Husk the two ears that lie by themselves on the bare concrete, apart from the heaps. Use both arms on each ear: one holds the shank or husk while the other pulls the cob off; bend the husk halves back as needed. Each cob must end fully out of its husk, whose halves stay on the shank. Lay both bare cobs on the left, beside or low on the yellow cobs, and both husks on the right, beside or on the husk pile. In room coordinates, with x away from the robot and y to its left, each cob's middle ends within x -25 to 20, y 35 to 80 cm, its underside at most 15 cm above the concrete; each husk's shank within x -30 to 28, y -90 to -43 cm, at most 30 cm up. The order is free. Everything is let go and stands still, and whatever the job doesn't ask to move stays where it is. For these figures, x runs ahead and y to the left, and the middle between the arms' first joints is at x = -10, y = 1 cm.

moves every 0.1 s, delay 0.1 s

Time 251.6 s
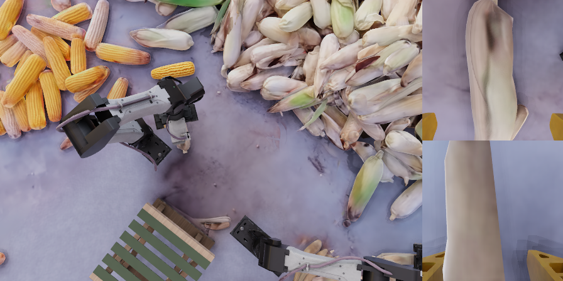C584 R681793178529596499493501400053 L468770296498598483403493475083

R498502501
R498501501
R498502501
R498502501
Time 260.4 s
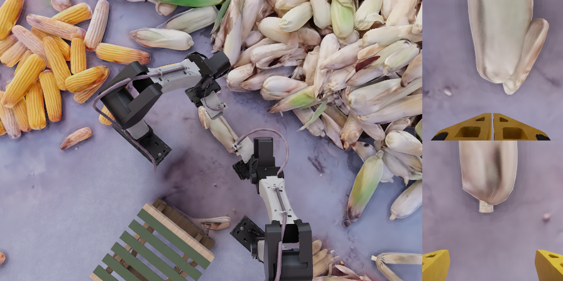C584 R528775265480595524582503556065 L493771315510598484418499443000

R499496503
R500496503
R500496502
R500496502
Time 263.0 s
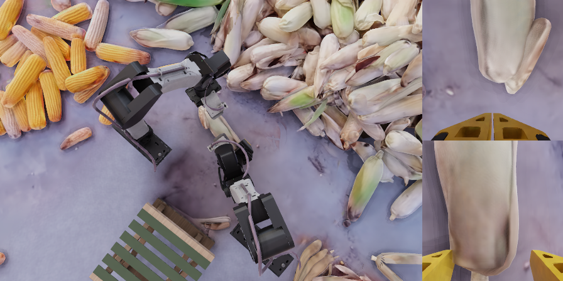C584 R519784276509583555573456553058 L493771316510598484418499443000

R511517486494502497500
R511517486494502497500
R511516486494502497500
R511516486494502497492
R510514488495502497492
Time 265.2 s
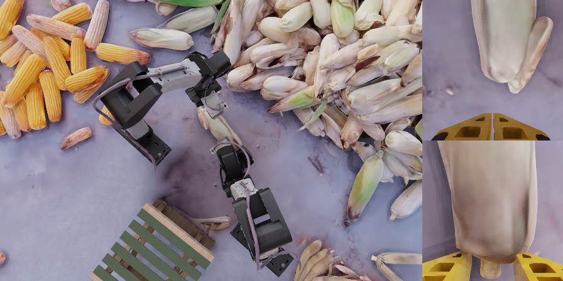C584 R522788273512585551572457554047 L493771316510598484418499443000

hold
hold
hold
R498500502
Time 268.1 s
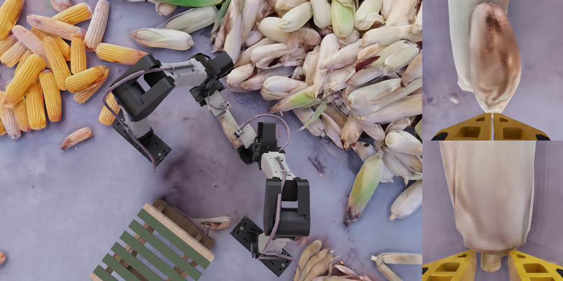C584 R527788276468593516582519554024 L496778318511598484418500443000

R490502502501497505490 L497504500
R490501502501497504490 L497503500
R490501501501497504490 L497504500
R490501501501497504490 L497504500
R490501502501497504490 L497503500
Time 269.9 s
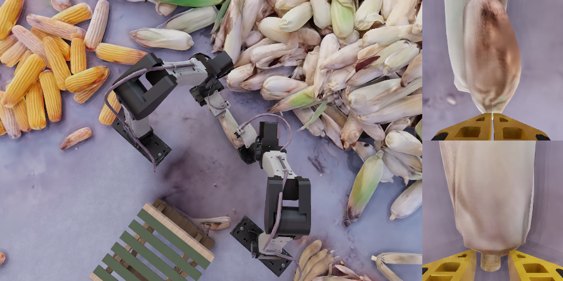C584 R527788276467593516582520554023 L496779318510598484418499443000

R499501501500500501533
R500500501500500500525
R500498502
R500498502
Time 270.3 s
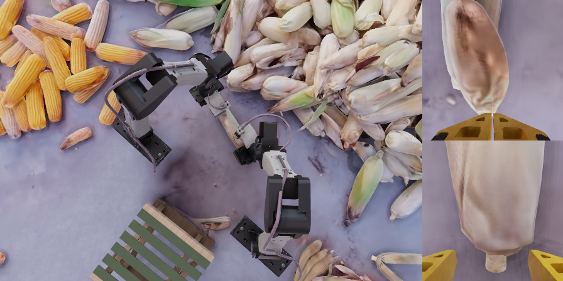C584 R527789275467593515582520553055 L496779318510598484418499443000

R498500504502501500500
R497502505502501501500
R497502504
R495505502500502502500
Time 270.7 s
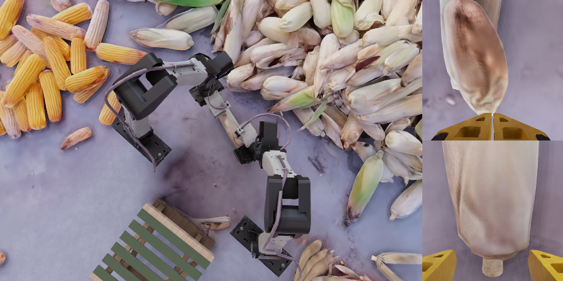C584 R527789277467593517582519553055 L495779318510598484418499443000

R494505504501502502500
R493504504501502502500
R493502501
R494501500
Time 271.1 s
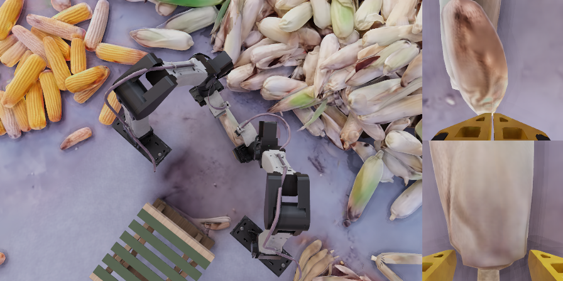C584 R527790278467593519583519552055 L495779318510598484418499443000

R495500500
R495500499
R495500499
R495500499500500502460
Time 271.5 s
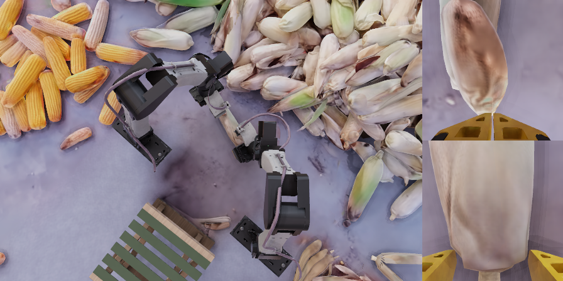C584 R527790278467592519583519552055 L495779318510598484418499443000

R496501498500500501460
R497500498499500501462
R498500498500500501465
R498500498500500501465
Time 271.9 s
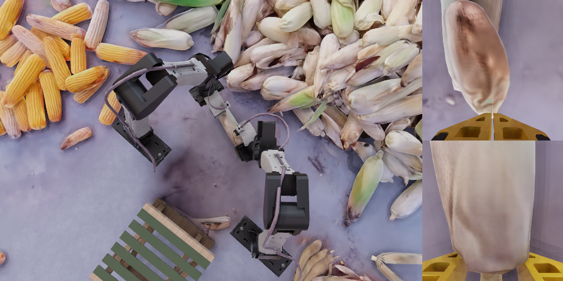C584 R526790278467592519584519551036 L495779318510598484418499443000

R498500498500500501465
R498500498
R498500498
R498500498
R498500498
R498500498
R498500498
R498500498
R498500498
R498500498
R498500498
R498500498
R498500498
R498500498
R498500498502499496490 L500500501
R497500497505499492490 L501500502
R497499497508499486490 L502500503500501500500
R497498497509499482490 L503499504
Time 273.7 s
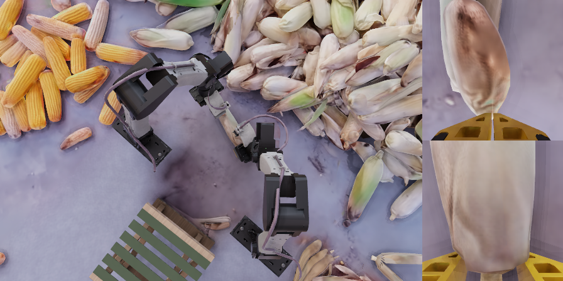C584 R526790278472593524585513552036 L495779318510598483418498443000

R498499497510499480490 L505498506501502499500
R499499497510500480490 L507497508501503499500
R499499497509500482490 L508496509502503498500
R500500497509500483490 L509495510502503498500
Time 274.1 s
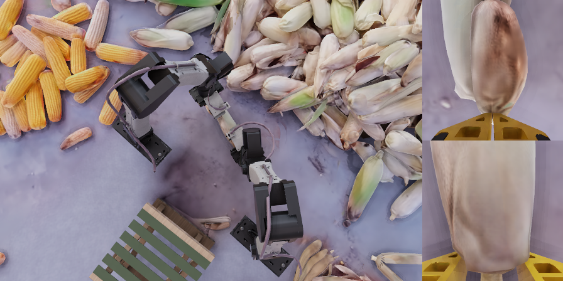C584 R525790278490593535584489553036 L495780318508598482417497444000

R501500497507500486490 L509494511502503498500
R502500497505501488490 L510494512502503498500
R502500498503501492490 L509494511502502498500
R503500498501501495490 L508495509
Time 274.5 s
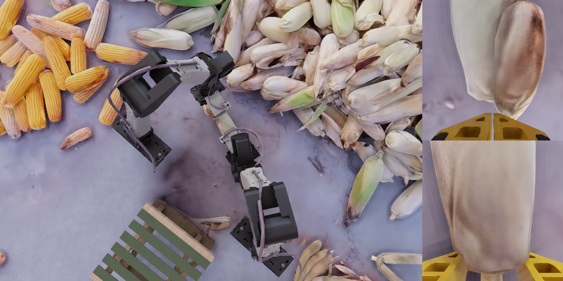C584 R524790277500591541582476552036 L496780318508598482416497446000

R503501498 L507495508
R503501499 L506495508
R503501498 L506495508
R503500499 L506495508
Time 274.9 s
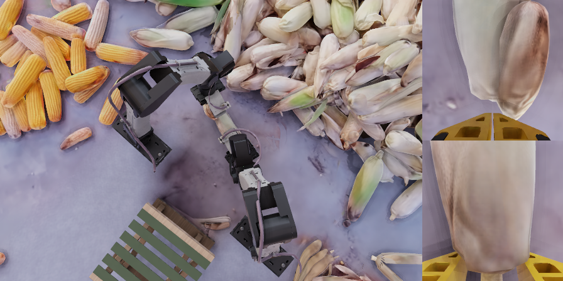C584 R524790277502591542582475552036 L496780319509598482415498447000

R503501498 L505495507
R503501499 L503497505
R503501499 L501499502
R502501498
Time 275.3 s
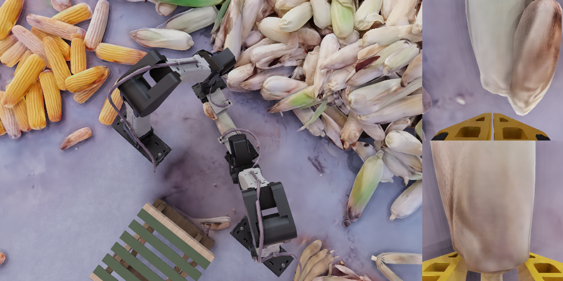C584 R524790277502591542581474552036 L498779320510598484415500447000

R502501498
R502501499
R502501499
R503500499497500503490 L498505501499499503500
R503499499495500507490 L496510502497499505500
R503499500493500511490 L494517501497499505500
R502497502492499513490 L494521500
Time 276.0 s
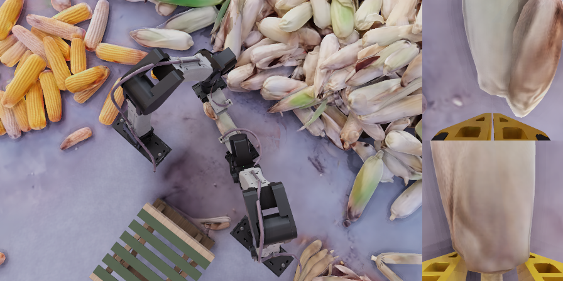C584 R524790278498592540583479552036 L496782320506598481416494446000

R501497502494499510490 L490519495
R500497502497498506490 L483517489
R499497502499498503490 L470512480
R500497503 L466505477
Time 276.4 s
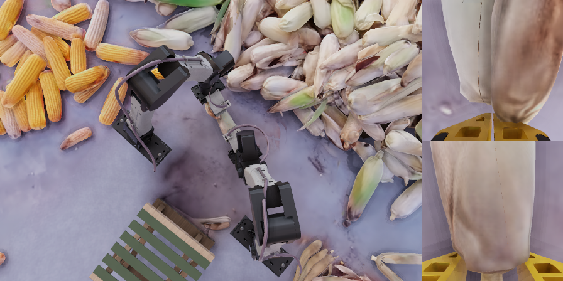C584 R525790277493593535584487552036 L494787319506598481416494446000

R500497503 L477499484
R500497503 L492497493
R500497503 L505501499
R500498503 L514503500
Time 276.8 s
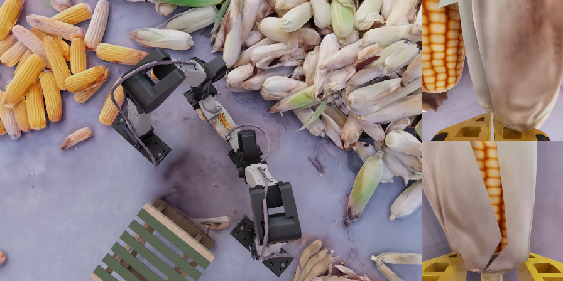C584 R525790277491594534584488553036 L489787316505598479416493446000

R500498503 L515503498
R499498503 L514502494
R496497501 L501499489
R492497498 L491498487
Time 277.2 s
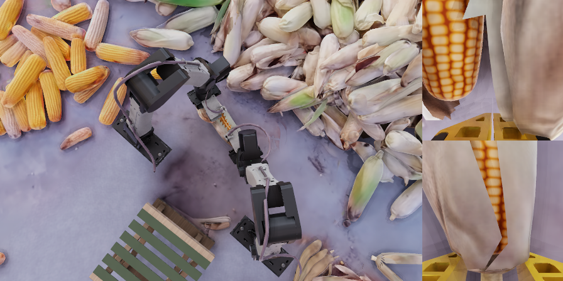C584 R525790277491594534584489553036 L492788316505598480416493446000

R487496495 L481496483
R482494492 L473494480
R477494489 L471493480501500499514
R474493488 L469494480501500500512
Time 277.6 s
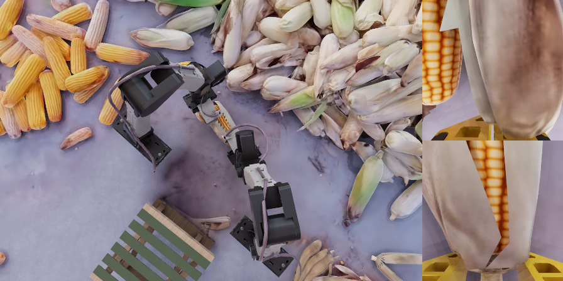C584 R522789275492594533583488554036 L486787311506598481416494446004

R474493490 L469495483500500500530
R476492492502502502490 L469496485500500500522
R479492494502503502490 L473498487500501501533
R481491495503502503490 L476498487500501501523
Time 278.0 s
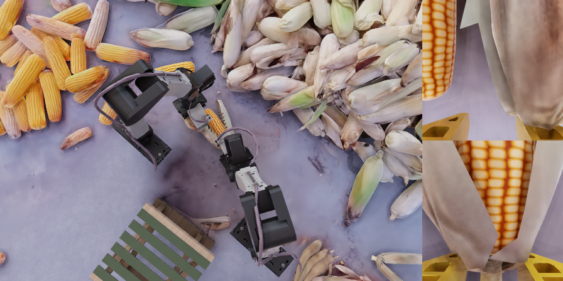C584 R516789272493595532583488555035 L479785307507598481416496445046

R486492497503502503490 L483500490500501501526
R490492499503502503490 L487500492500501501516
R492492499503502503490 L490501494500501502508
R493492500503502503490 L490501494
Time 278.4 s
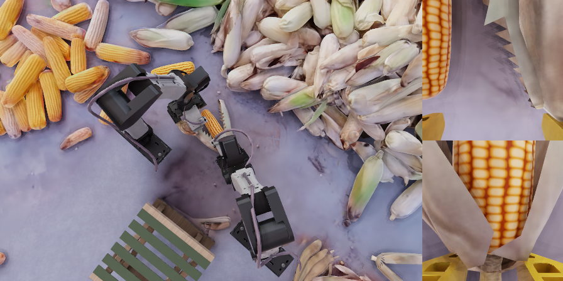C584 R514789272493595532583487555035 L477784307507598482416496446071

R493492500503502503490 L491501494
R493492500503502503490 L491501494
R494493501503501503490 L493501495
R496494502502501502490 L496501497
